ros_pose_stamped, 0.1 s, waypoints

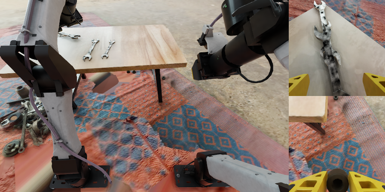R 231 -191 301, 55 6 -83, 13 -99 1, 23. L 499 333 347, 55 55 -62, 76 -65 10, 63. Camera -88 -3 554, 66 -1 -75, -1 -100 1
right_pose: {position: {x: 0.2305, y: -0.1909, z: 0.3006}, orientation: {x: -0.955, y: -0.063, z: -0.289, w: 0.015}}
right_gripper: {position: 0.0231}
left_pose: {position: {x: 0.4992, y: 0.3326, z: 0.3472}, orientation: {x: -0.809, y: -0.396, z: -0.411, w: 0.141}}
left_gripper: {position: 0.0631}

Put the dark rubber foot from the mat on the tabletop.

right_pose: {position: {x: 0.2817, y: -0.1650, z: 0.3450}, orientation: {x: -0.955, y: -0.051, z: -0.293, w: 0.016}}
right_gripper: {position: 0.0001}
left_pose: {position: {x: 0.5011, y: 0.3329, z: 0.3497}, orientation: {x: -0.808, y: -0.397, z: -0.417, w: 0.127}}
left_gripper: {position: 0.0639}
